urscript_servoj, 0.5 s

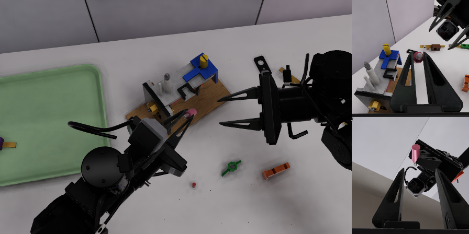R joints 20 98 -69 -12 62 131, 314 -70 269, 10 98 -18, -86 -1 -51, 36. L joints -45 94 -57 -33 -4 6, 313 -1 262, 64 -76 -8, -77 -64 -9, 11. Camera 71 47 912, 36 -5 -93, -14 -99 0
servoj([0.3414, 1.7082, -1.2106, -0.2012, 1.0858, 2.2849]) # right
rq_move(156) # right
servoj([-0.7834, 1.6466, -0.9989, -0.5842, -0.0648, 0.1056]) # left
rq_move(225) # left

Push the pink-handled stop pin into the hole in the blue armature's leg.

servoj([0.4117, 1.7559, -1.2216, -0.2793, 1.0118, 2.3260]) # right
rq_move(183) # right
rq_move(255) # left
